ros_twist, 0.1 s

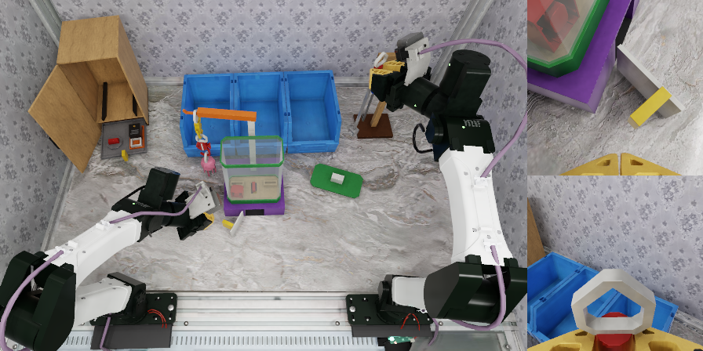R 395 -235 401, 79 57 -22, 58 -81 0, 16. L 213 133 77, 25 -62 -74, -93 -36 0, 0. Camera -153 -5 943, 49 0 -87, 0 -100 0

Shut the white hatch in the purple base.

right_twist: {linear: {x: 0.040, y: -0.068, z: -0.062}, angular: {x: 0.02, y: 0.02, z: -0.09}}
right_gripper: {position: 0.000}
left_twist: {linear: {x: 0.000, y: 0.000, z: 0.000}, angular: {x: 0.00, y: 0.00, z: 0.00}}
left_gripper: {position: 0.000}
